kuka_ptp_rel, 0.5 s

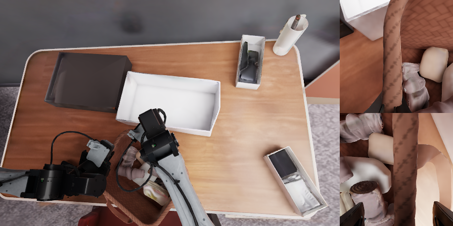R joints 49 108 98 -71 -14 -27, 225 12 164, -8 29 -95, 97 -21 -15, 68. L joints -70 56 47 -63 -34 -53, 152 164 162, 61 -4 -79, -17 -98 -8, 8. Camera 214 -144 868, 20 22 -95, 38 -91 -13

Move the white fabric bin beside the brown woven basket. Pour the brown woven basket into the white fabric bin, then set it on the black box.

R: PTP_REL {A1 0.05, A2 0.00, A3 0.12, A4 -0.10, A5 0.02, A6 0.06}
R: GRIP(68.5)
L: GRIP(0.0)
